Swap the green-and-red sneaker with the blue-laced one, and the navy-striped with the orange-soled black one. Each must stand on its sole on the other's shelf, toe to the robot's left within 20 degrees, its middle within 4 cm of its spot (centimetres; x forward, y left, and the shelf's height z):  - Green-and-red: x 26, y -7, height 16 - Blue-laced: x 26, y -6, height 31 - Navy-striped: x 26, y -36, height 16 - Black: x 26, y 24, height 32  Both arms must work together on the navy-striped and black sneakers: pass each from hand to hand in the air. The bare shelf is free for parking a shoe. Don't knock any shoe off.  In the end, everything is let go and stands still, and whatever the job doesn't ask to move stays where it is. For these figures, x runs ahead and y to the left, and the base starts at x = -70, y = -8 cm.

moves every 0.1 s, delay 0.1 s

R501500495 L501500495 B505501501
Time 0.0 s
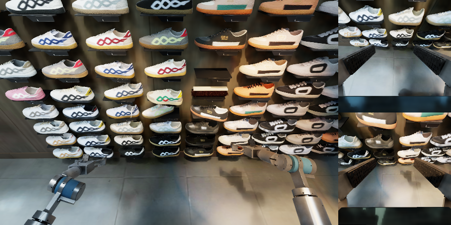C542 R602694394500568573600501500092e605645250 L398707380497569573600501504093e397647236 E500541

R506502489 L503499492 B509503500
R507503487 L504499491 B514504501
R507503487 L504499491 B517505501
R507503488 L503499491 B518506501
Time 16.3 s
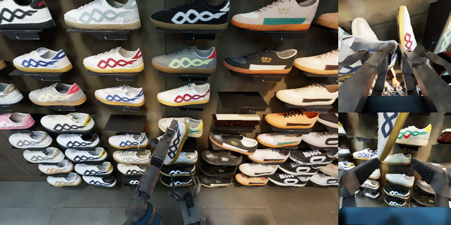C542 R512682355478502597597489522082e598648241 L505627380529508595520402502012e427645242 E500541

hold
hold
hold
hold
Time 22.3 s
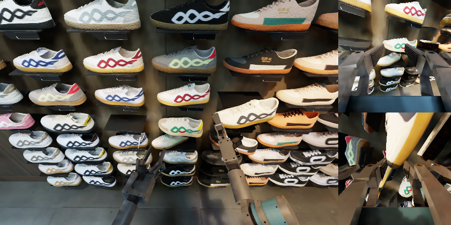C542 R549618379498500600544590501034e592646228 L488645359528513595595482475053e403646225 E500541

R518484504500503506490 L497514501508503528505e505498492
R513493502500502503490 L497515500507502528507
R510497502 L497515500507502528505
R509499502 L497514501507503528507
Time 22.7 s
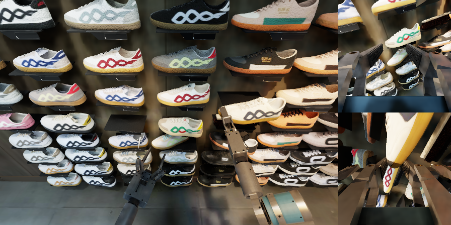C542 R554610380500501600533594499034e591646231 L487652359526514595589534470061e403646224 E500541

R509499502e493498494 L497514501507503528505
R509499502e492498493 L497514501508502527507e504499496
R508500501 L497514501508502528505e506499494
R505500501 L497514500508503528507
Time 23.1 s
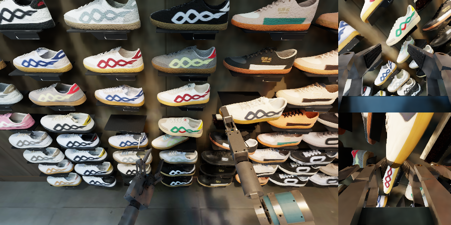C542 R555610381501501600533594499034e590646230 L485658360524514596564572474068e402646225 E500541

R503500501 L497515500507503528506
R502500500 L497513501507502527507
L498512501507502525505
L498509501505502518505
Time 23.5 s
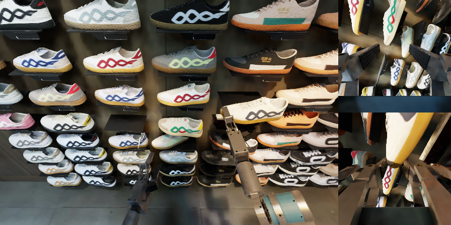C542 R556611381502501600533594499034e589646230 L485665359523514596532592479074e402646225 E500541

L498506500503501511500
Re494498496 L499502500502500506500e504499496
Re494499496 Le504499495
hold
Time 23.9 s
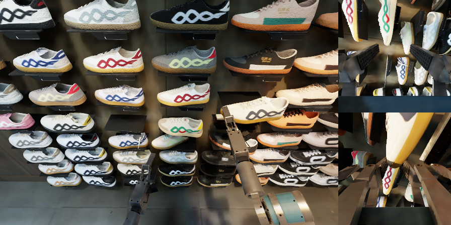C542 R556610381502500600534594499034e588646229 L484667360521512597512598485078e402647226 E500541

hold
hold
hold
hold
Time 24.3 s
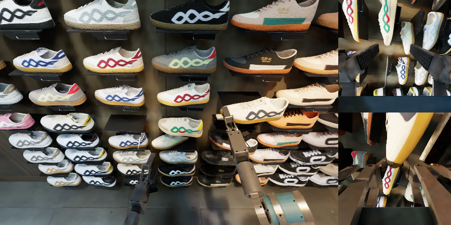C542 R556610381502500600533594499034e588646229 L484667360521512597512598485078e403647226 E500541

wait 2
R497499498500497499490
R494499495500495498490
R494501502500494497490
R493501510500493497490
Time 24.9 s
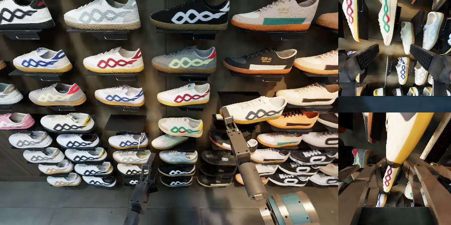C542 R555610380497501600535594500034e593646231 L484667360521512597512598485078e403647226 E500541

R496500525500495498490
R499499537
R499498542e489500535
R499498543e486498534
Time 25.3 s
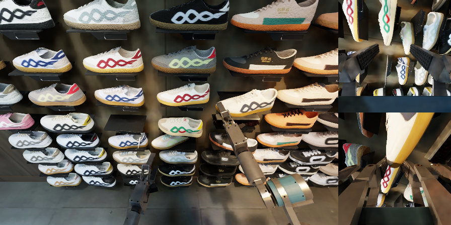C542 R553611390491501600538593502034e600647242 L484667360521512597512598485078e403647226 E500541

R499501538
R500503533
R500507523
R500510515
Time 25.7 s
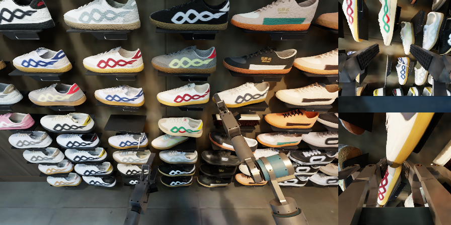C542 R553613407491501600538593502034e596646255 L484667360521512597512598485078e403647226 E500541

R500511508
R500510503
R499507501
R500505500
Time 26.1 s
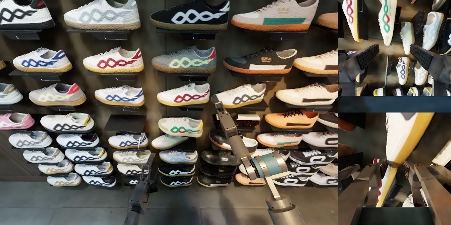C542 R553617411491501600538593503034e595646256 L484667360521512597512598485078e403647226 E500541

R500502500
hold
hold
hold
R500501500500500501540
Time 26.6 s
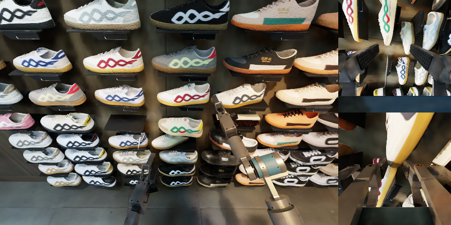C542 R553617411491500600538592503033e595646256 L484667360521512597512598485078e403647226 E500541

R500500500500500501540
R500500500500500500540
R500500500500500500521
R500500500500500500506
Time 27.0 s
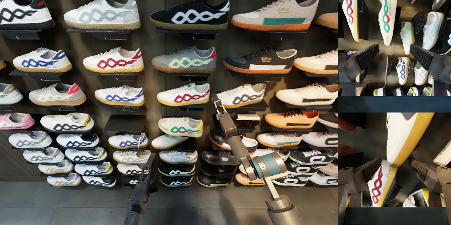C542 R553617411491500600538593504074e595646255 L484667360521512597512598485078e403647226 E500541

hold
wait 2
R500500494
R501500488
R502501475
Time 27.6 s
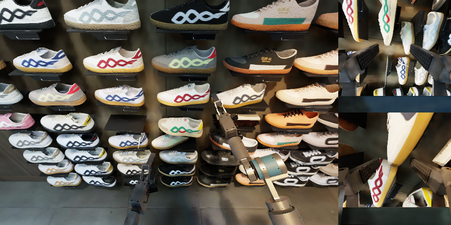C542 R552617409491500600538593504077e595646253 L484667360521512597512598485078e403647226 E500541

R503502464
R506507457498501498500
R510511454497502497500
R520526465492505491500
